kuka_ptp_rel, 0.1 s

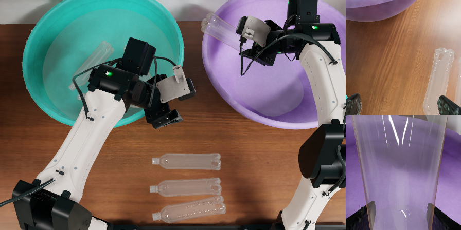R joints -1 116 109 -52 -31 -68, 502 -163 214, 45 51 -73, 89 -33 31, 49. L joints -21 94 88 -63 29 48, 313 40 223, 11 -56 -82, -97 -25 4, 70. Camera 19 34 900, 37 1 -93, -1 -100 -2

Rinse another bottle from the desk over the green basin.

R: PTP_REL {A1 -0.88, A2 1.01, A3 0.84, A4 -0.81, A5 1.84, A6 -2.77}
R: GRIP(6.7)
L: PTP_REL {A1 -2.52, A2 0.69, A3 0.31, A4 -1.20, A5 -2.41, A6 -0.41}
L: GRIP(70.9)
